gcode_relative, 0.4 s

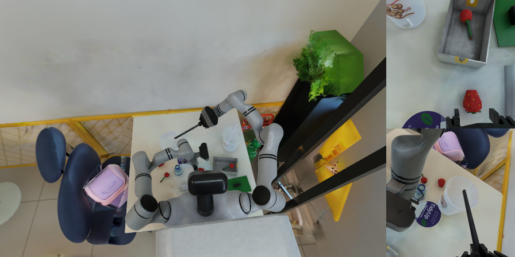R 474 -37 300, 17 49 -86, 84 39 39, 10. L 300 3 67, 1 -20 -98, -100 -3 -1, 57. Camera -148 41 1277, 52 -3 -85, -9 -100 -2

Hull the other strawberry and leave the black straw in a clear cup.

T1 G91 G1 X0.0 Y0.0 Z0.0 A0.0 B0.0 C0.0 S0.0
T2 G91 G1 X1.1 Y-1.0 Z-0.5 A0.0 B0.0 C0.0 S58.2
